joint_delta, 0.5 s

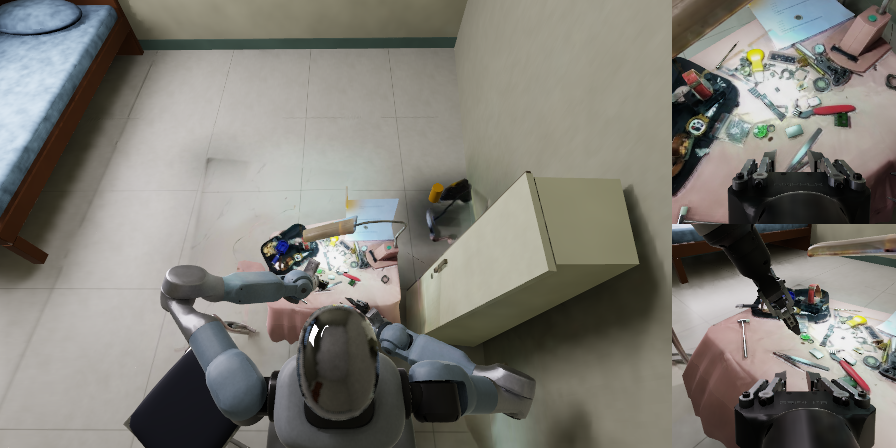R joints -55 40 -27 117 36 -17 19, 377 -23 95, 64 54 -55, 66 -75 3, 26. L joints -23 -51 88 -106 -111 18 -41, 472 61 87, 41 -23 -88, -51 -86 -1, 40. Camera -83 -2 1435, 52 0 -85, -2 -100 -1

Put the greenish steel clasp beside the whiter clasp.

R434391536551534574531501 L549444476537458427420501
